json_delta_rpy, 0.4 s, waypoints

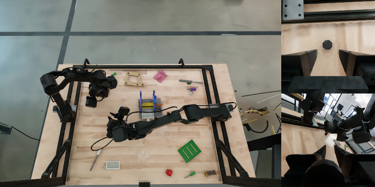R -19 188 112, 65 68 -34, 73 -45 51, 22. L 131 342 45, 3 50 -87, 100 -5 0, 43. Camera -302 28 1027, 42 -1 -91, 0 -100 1

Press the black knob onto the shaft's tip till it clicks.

{"right": {"position": {"x": 0.6, "y": 0.3, "z": 1.4}, "rotation": {"roll": 0.3, "pitch": 0.3, "yaw": -0.1}, "grip": 0.28}, "left": {"position": {"x": 0.8, "y": 4.5, "z": -6.0}, "rotation": {"roll": 0.2, "pitch": 0.1, "yaw": 0.1}, "grip": 0.53}}
